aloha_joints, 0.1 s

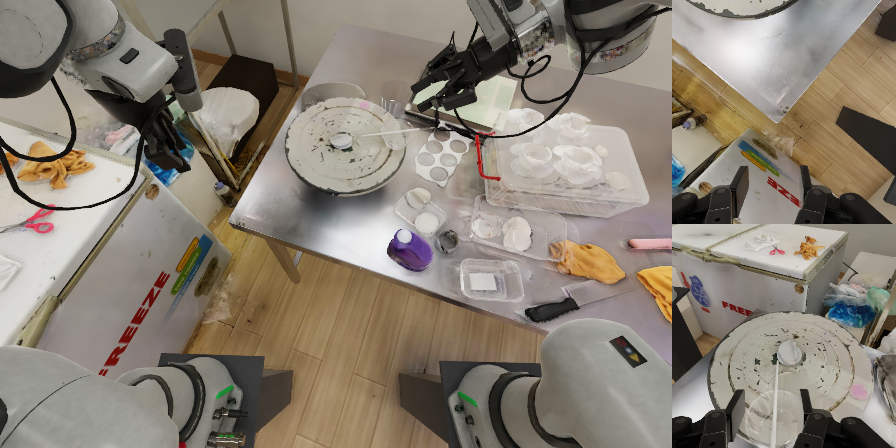R joints 111 -53 -100 -111 2 120 -95, 573 -146 252, -13 80 -58, 99 16 0, 50. L joints -20 -31 16 -145 11 115 58, 388 294 290, 2 1 -100, -93 -36 -2, 47. Camera 74 9 701, 42 2 -91, 3 -100 -1
[-0.343, -0.549, 0.282, -2.525, 0.185, 2.002, 1.020, 0.52, 1.930, -0.932, -1.752, -1.943, 0.034, 2.096, -1.656, 0.55]

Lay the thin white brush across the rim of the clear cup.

[-0.343, -0.549, 0.282, -2.525, 0.185, 2.002, 1.020, 0.52, 1.927, -0.937, -1.747, -1.944, 0.037, 2.093, -1.653, 0.56]
